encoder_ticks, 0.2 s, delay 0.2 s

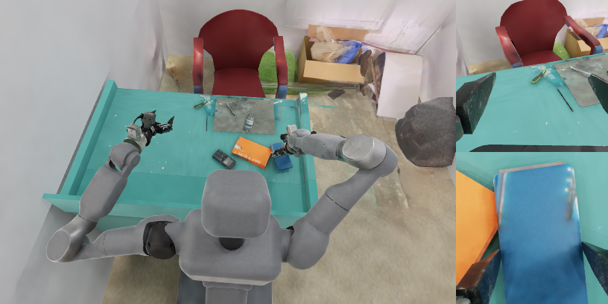R joints 78 60 -137 105 146 -25 10, 517 -239 39, 29 8 -95, 26 -97 0, 80. L joints 79 -16 -63 -125 -85 34 -10, 537 329 295, 92 -25 -28, -27 -96 -2, 88. Camera -179 17 1212, 51 2 -86, 7 -100 2
2938,2728,486,3246,3714,1767,2167,80,2947,1868,1326,628,1082,2438,1933,88

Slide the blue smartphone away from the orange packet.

2912,2704,479,3257,3796,1823,2248,64,2947,1868,1326,628,1082,2438,1933,88
